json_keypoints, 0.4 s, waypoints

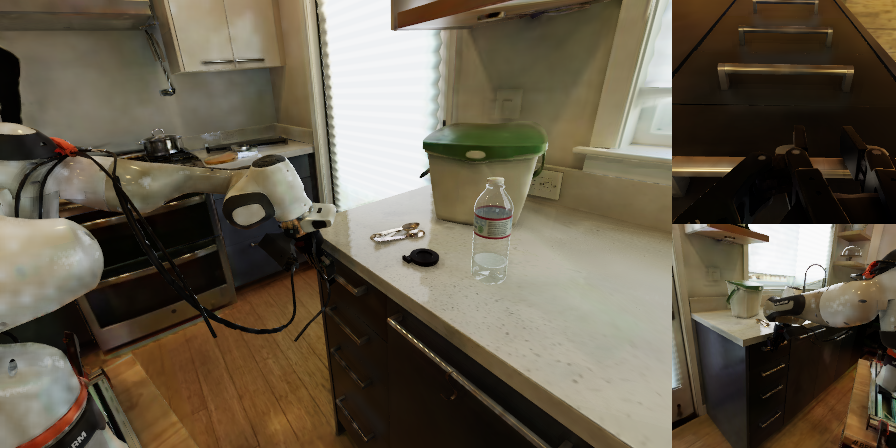R 560 55 -86, 29 -8 -95, 25 97 -1, 32. Camera 77 -487 380, 64 65 -40, 69 -72 -8
{"arm": {"points": [524.9, 65.1, 28.1, 553.1, 29.9, -86.0, 565.9, 79.9, -86.6]}}

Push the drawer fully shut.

{"arm": {"points": [513.1, 68.1, 33.7, 542.3, 33.6, -80.3, 555.1, 82.8, -80.6]}}
